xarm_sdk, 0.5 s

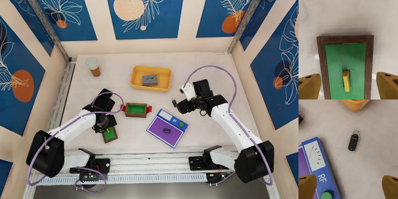R 276 -198 151, 48 30 -83, 52 -85 0, 74. L 202 233 48, 18 6 -98, 38 -93 2, 65. Camera -172 -12 961, 51 0 -86, -2 -100 -2
right.set_servo_cartesian([275.9, -198.5, 151.3, -179.7, -34.3, 31.2])
right.set_gripper_position(677)
left.set_servo_cartesian([201.7, 233.1, 48.1, 179.0, -10.9, 22.4])
left.set_gripper_position(590)

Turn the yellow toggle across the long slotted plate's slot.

right.set_servo_cartesian([275.8, -198.3, 151.5, -179.7, -34.4, 31.2])
right.set_gripper_position(685)
left.set_servo_cartesian([196.5, 233.8, 57.6, 180.2, -9.7, 22.1])
left.set_gripper_position(589)
